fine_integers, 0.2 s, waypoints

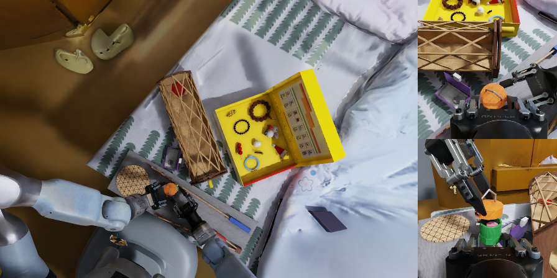R 385 17 100, 39 86 -34, 91 -41 0, 41. L 384 30 158, 38 -32 -87, -64 -76 0, 48. Camera 570 -40 1460, 5 3 -100, 49 -87 0
38536,1693,9970,-18125,-11679,-12738,4061,38362,3013,15797,26978,-9851,7227,4848

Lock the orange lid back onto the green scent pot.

38543,1687,9990,-18119,-11677,-12745,0,38524,2515,15555,27007,-9814,7235,492
